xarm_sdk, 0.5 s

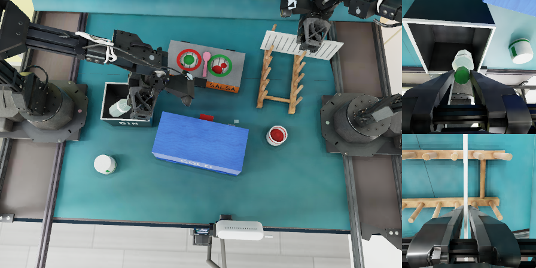R 228 -274 120, 6 15 -99, 99 -15 4, 4. L 1 194 142, -4 46 -89, -100 -8 1, 19. Camera -277 6 836, 27 0 -96, 4 -100 1
right.set_servo_cartesian([227.9, -274.4, 119.7, 177.9, -9.2, 81.8])
right.set_gripper_position(49)
left.set_servo_cartesian([1.3, 193.6, 141.9, 179.7, 27.2, -85.6])
left.set_gripper_position(251)

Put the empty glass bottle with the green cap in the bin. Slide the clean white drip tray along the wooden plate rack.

right.set_servo_cartesian([225.2, -269.1, 104.7, 170.7, -9.6, 83.6])
right.set_gripper_position(0)
left.set_servo_cartesian([0.6, 194.2, 141.8, 179.6, 27.6, -85.8])
left.set_gripper_position(68)
